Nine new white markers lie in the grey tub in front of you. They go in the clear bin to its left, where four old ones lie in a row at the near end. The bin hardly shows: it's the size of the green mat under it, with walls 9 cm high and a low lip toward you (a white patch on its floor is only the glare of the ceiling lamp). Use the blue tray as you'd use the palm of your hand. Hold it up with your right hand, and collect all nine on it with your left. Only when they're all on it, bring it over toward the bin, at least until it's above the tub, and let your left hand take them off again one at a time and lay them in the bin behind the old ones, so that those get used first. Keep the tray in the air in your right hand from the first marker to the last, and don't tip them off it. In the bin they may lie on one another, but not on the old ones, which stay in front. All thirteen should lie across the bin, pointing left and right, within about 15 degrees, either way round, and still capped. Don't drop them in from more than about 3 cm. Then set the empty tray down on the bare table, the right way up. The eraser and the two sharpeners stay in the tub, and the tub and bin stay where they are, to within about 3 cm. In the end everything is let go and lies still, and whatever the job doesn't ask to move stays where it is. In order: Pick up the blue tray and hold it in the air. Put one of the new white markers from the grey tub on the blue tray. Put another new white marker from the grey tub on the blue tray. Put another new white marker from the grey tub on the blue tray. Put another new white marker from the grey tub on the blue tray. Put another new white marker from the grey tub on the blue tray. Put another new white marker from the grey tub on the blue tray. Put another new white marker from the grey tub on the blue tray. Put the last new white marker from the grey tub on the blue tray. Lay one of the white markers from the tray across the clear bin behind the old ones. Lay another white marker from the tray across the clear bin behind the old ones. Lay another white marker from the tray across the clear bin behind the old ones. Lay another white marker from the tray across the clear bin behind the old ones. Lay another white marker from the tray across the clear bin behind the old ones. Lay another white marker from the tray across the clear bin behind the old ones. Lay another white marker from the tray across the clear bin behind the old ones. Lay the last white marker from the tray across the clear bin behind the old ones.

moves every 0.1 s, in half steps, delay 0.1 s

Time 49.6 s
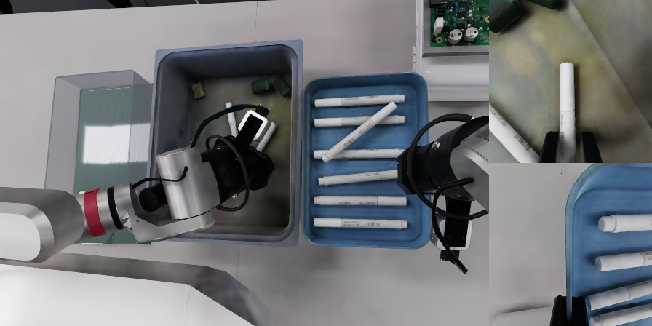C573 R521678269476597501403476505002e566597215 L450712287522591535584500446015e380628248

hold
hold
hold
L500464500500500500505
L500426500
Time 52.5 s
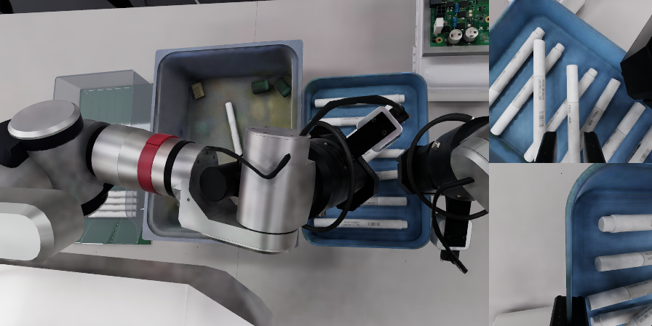C573 R521678269476597501403476505002e566597215 L496669275533591524558500419021e413612272

L403502561500564506500e392436565
L418512549500572506500e419434551
L425520544502574510500
L430526540502574510500
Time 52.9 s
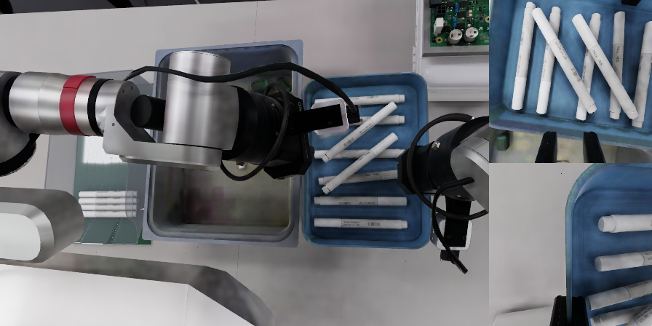C573 R521678269476597501403476505002e566597215 L477668285536593502505500400021e392600285

L437526537501574508500
L437530537501576508500
L437532537505576507505
L433534537505578509505
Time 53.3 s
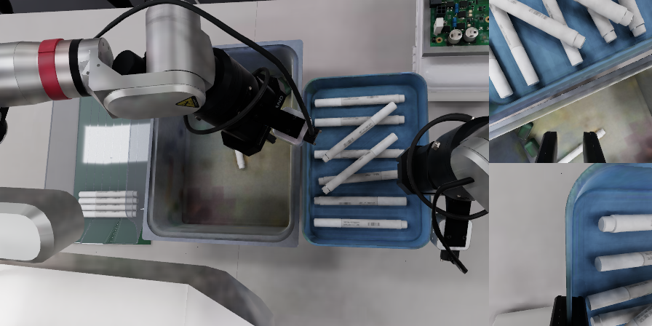C573 R521678269476597501403476505002e566597215 L464674292526595485449500414022e389594288

L431538537505578509500
L435542536507576506500
L425556540506572504500
L418566542506568504500
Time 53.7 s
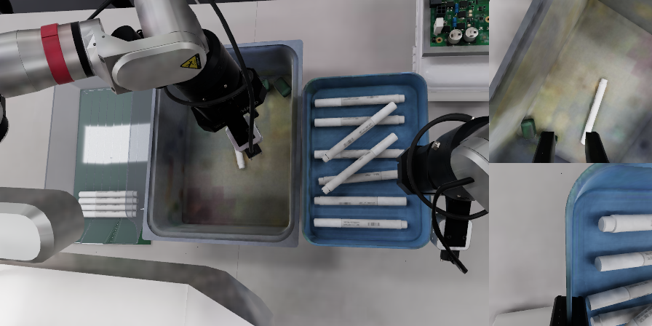C573 R521678269476597501403476505002e566597215 L452681299512597479412501452025e390593288

L429574532503536503500
L450574519501506502500
L473544508
L493514498
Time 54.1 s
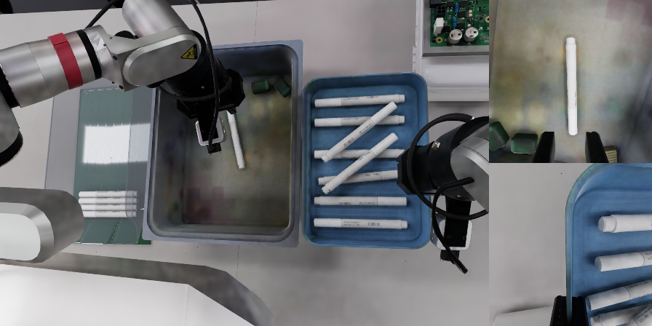C573 R521678269476597501403476505002e566597215 L437696307504598480402500481025e392599285

hold
hold
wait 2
L503526486
L506550472
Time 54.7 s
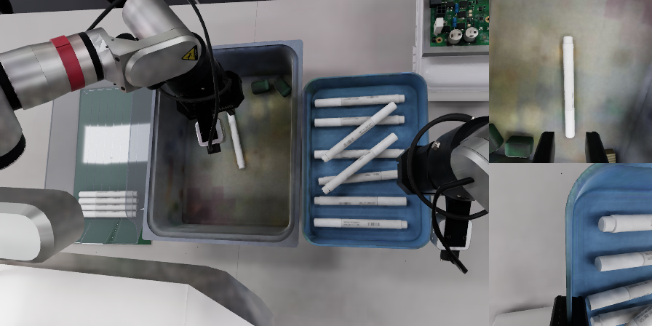C573 R521678269476597501403476505002e566597215 L437697307504598480402500480025e393600284

L502560471
L500560483
L499548492
L500536496
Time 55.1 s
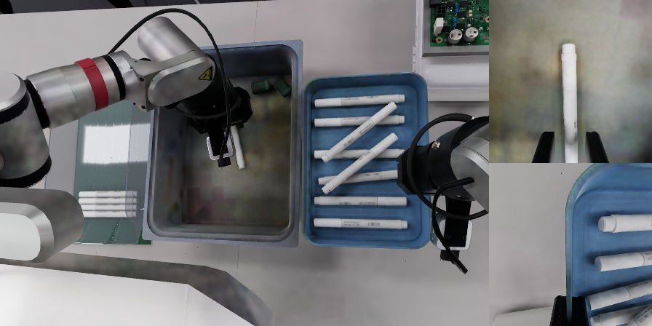C573 R521678269476597501403476505002e566597215 L438709303504598480402500481025e398606280

L501518497500498500483
L502504495500498500483
L501500497500500500491
hold
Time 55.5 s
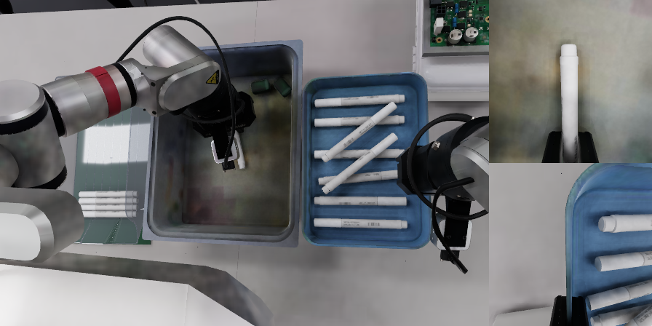C573 R521678269476597501403476505002e566597215 L439712302504598479402500480013e401608279

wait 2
L498464501500500500504
L500428500
L510394503500484500500
L523376493497468499500
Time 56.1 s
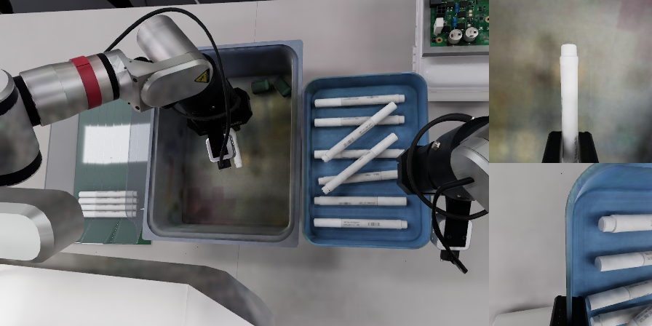C573 R521678269476597501403476505002e566597215 L439702301505598479403500476013e394603282

L545374489497450497500
L560380483494436496500
L574396476495432493500
L584412472496430495500
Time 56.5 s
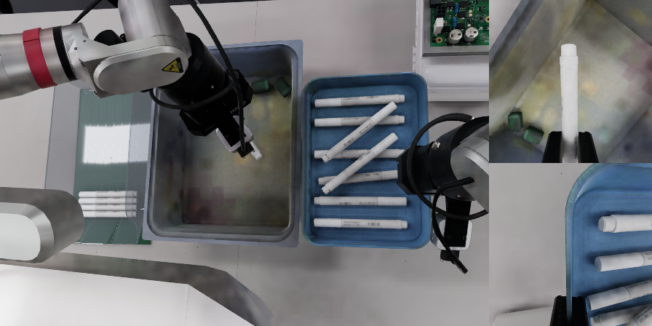C573 R521678269476597501403476505002e566597215 L449678297515597479422499438012e385593288

L598430464497430493500
L608442463499428492500
L616460457499434492500
L622472455499440492500
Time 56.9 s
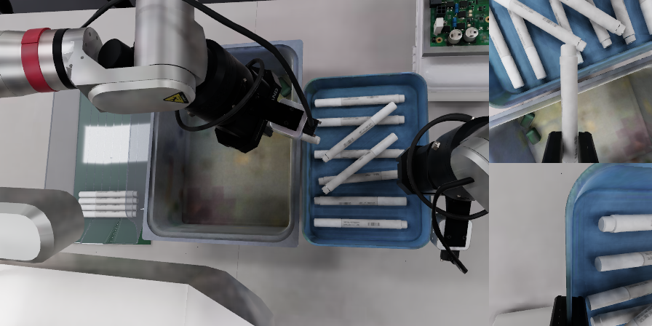C573 R521678269476597501403476505002e566597215 L468665290528595489467499406012e390591289

L610494458499458492509e581536482
L596510465500472496500e580536474
L569528473499486498500
L551538482
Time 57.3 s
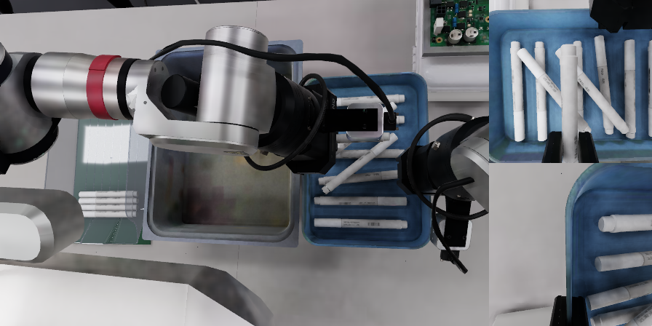C573 R521678269476597501403476505002e566597215 L490665283534594498496500400013e405597286

L523542493
L507536495
L498522501
L499506498
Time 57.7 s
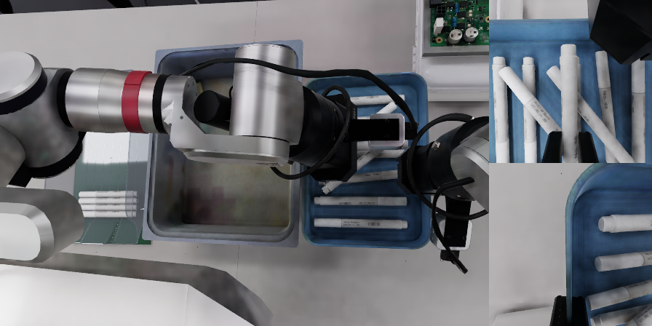C573 R521678269476597501403476505002e566597215 L495672281534594499496500400013e411600282

hold
hold
L500500500500500500514
L500498500500500500508
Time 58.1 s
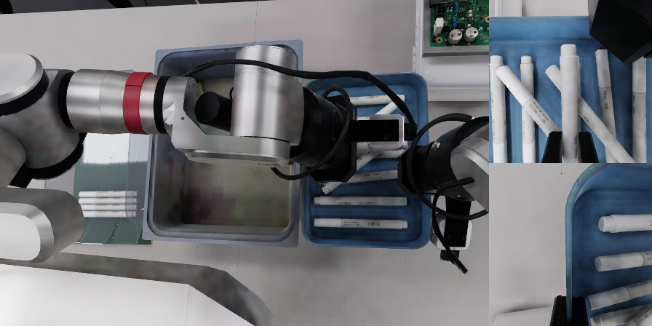C573 R521678269476597501403476505002e566597215 L495672281534594499496500400015e411600282

L500474500
L500448500
R485500501 L485438506500500489507
R472500504 L469442508498500479507
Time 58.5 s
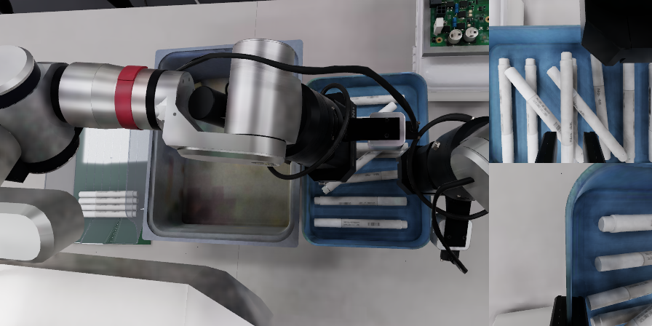C573 R521678269477597501403477505002e566597216 L494666281535594498496500400023e409598284

R452500508 L440454512499498487505
R442500510e487522533 L426462514
R421498513e479528545 L410480516
R412498517 L399496515
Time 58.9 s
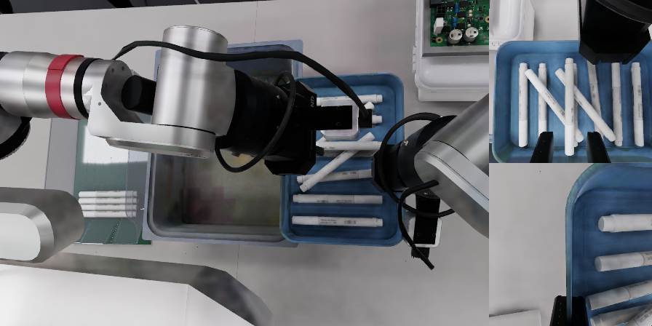C573 R511678271477597501403477506002e562602220 L482657283542591498496500400028e392595287

R396498519 L391502516
R388498520 L388500520
R384496521e443534580 L386500520
R386498520e441520587 L385500519
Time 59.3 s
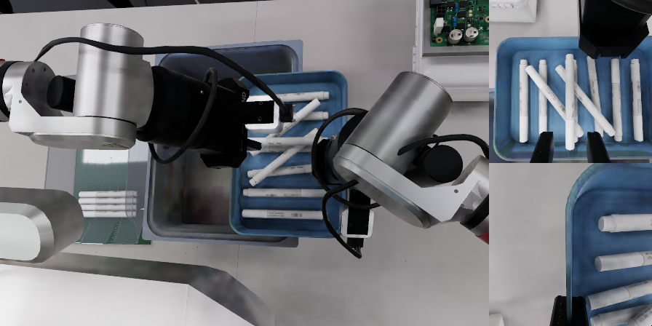C573 R489678274476597500403476506002e551613231 L459657287542591498495500400028e370590284

R386498522 L386500520
R386498520 L386500520
R396498519e423510568 L396498519e422464449
R406498517e432494569 L403498516e436466450
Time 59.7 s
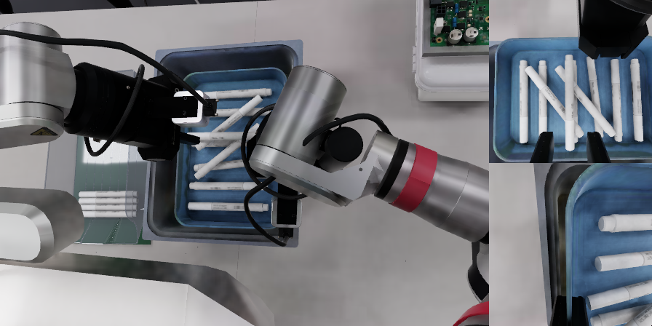C573 R466678278476597500403476506002e536618246 L435657290542591498495500400028e350582276

R420498516 L421500513
R430496512 L432500513
R450498509e462484540 L449500511
R462498508e473476542 L459500510
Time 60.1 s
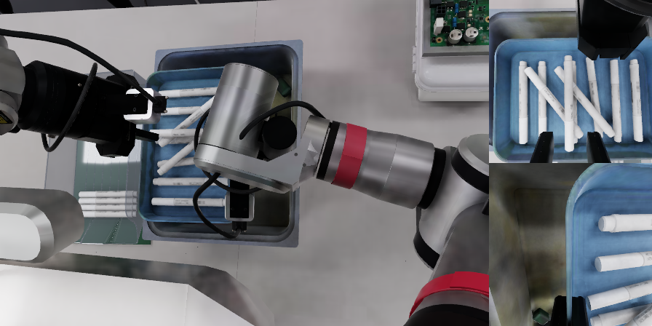C573 R450678281476597500403476505002e524618255 L420657293542591498495500400028e341575268

R481500507 L480498503
R493498503 L494498502
hold
hold
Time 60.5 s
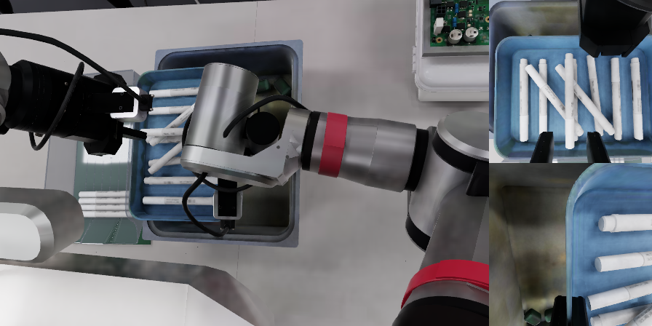C573 R447678281477597501403477505002e522616260 L416657293542591498496500400028e339574266

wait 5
L515524499
L532548499
L528562496
L518564495498502501500
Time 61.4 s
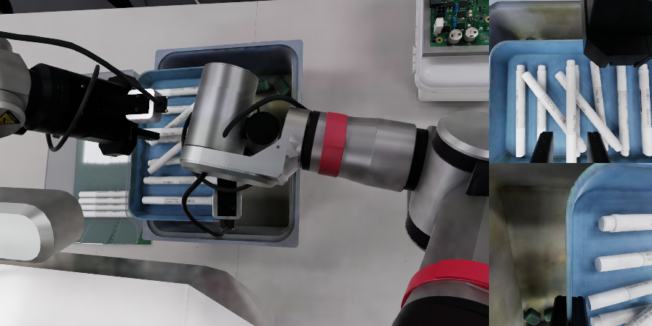C573 R446678282477597501403477505002e522616260 L419661294542591499496500400028e341578267

L505552496
L501540497
L499522498501502502480
L499508498501502502480
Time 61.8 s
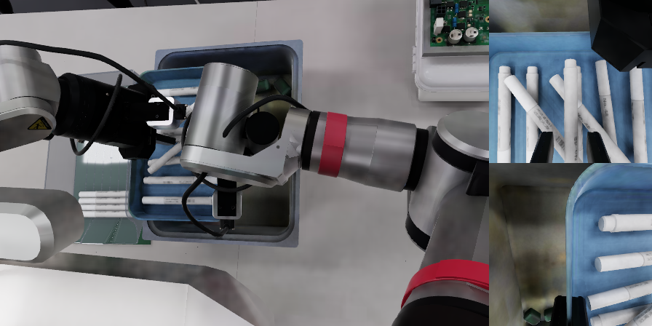C573 R446678282477597501403476505002e522616260 L422672293542591498496500400023e345585269

L498502501500500500490
hold
hold
hold
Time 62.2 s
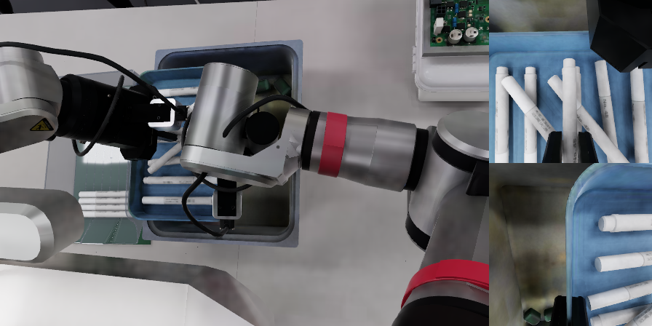C573 R446678282476597501403476505002e522616260 L422672293542591498495500400012e345585269

L497502499501500502505
L484474498
L473446496
L432448496
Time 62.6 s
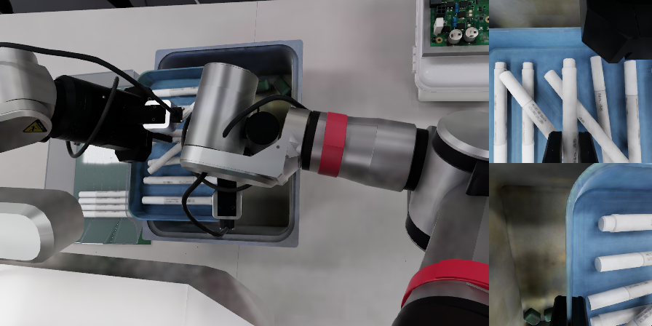C573 R446678282476597501403476505002e522616260 L419669292541591497496499400012e343582267

L395466489
L374492480
L376502479501494502500
L374518478499492503500
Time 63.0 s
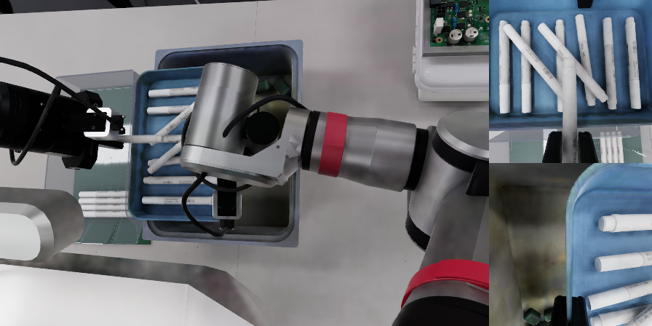C573 R446678282476597501403476505002e522616260 L399664289542591498495500400012e334568258

L375528477499494503500
L382542477
L389554479
L421560485
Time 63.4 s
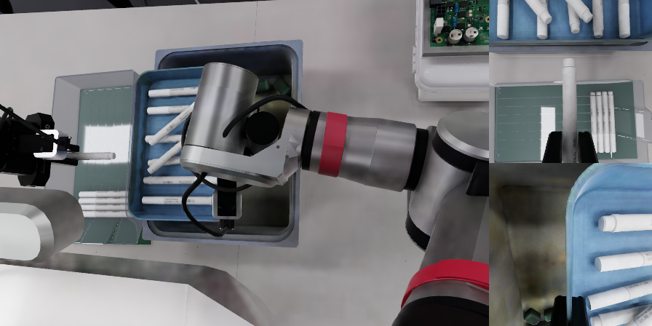C573 R446678282476597501403476505002e522616260 L373671284541591499496500400012e330563250

L453562490
L483536496
L497510499
L503498503
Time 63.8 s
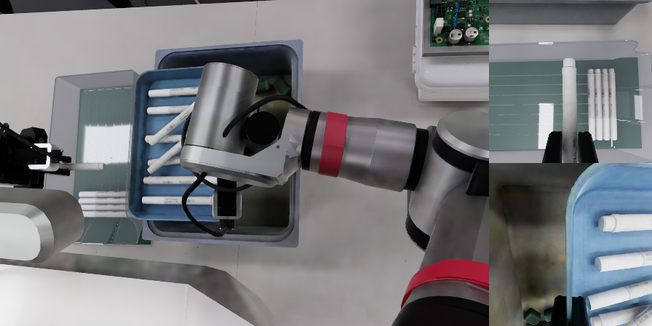C573 R446678282476597501403476505002e522616260 L364680282541591499498500400012e329569249

L501498504
hold
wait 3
L507528495
L510558487
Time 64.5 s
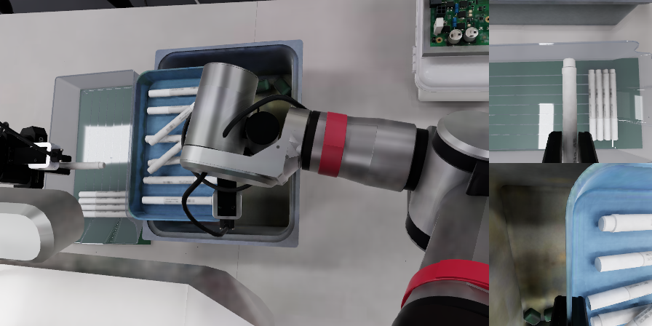C573 R446678282476597501403476505002e522616260 L365681283541591499498500400012e330570249

L512586480499500498500
L512600480498500494500
L509592486
L505578492
